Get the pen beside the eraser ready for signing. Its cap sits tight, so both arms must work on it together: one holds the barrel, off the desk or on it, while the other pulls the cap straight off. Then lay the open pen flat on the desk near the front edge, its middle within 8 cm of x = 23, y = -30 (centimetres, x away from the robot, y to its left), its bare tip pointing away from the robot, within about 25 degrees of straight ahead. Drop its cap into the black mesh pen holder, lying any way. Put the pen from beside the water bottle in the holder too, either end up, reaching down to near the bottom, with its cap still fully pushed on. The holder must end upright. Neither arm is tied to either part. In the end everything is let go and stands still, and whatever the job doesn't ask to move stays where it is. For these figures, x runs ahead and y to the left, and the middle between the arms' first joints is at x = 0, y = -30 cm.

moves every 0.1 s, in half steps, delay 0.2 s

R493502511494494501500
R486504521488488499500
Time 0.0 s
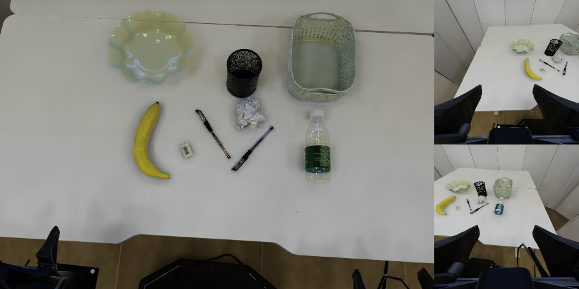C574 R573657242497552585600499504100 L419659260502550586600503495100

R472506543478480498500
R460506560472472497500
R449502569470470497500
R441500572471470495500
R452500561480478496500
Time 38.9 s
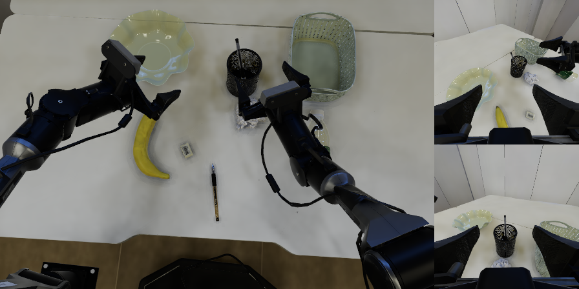C574 R523668339463522590592499539099 L474663335560553560571499430098

R498476496506498503500
R498476496506500503500
R496476496506498503500
R496476496506498503500
R496476496506500503500
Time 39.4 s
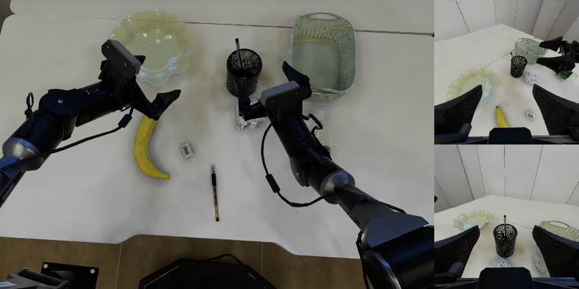C574 R523668339463522590592499538099 L474663335560553560571499430098

R496476496506498501500
R496476496506498501500
R498476496506500503500
R496476496506498503500
R496476496506498503500
R496476496506498503500
R496476496506498501500
R496476496506498501500
R496476496506498503500
R496476496506498503500
R496476496506500501500
R496476496506498501500
R498476496506498503500
R498478496506498503500
R496478496506500503500
R496476496506500501500
R498476498506500503500
done
